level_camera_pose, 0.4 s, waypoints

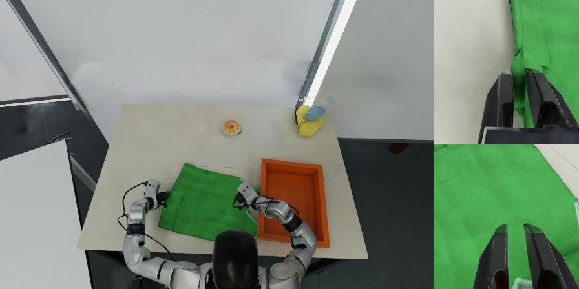R 89 1015 407, -57 66 49, 67 2 74, 15. L -222 1064 439, 45 65 61, 89 -26 -39, 12. Camera 1122, 0 84 55, 100 0 0
R522754352443566549567502574015 L445766360545565561589474461012

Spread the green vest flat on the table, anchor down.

R516758352444567548565500576014 L433768358538569562592482464000
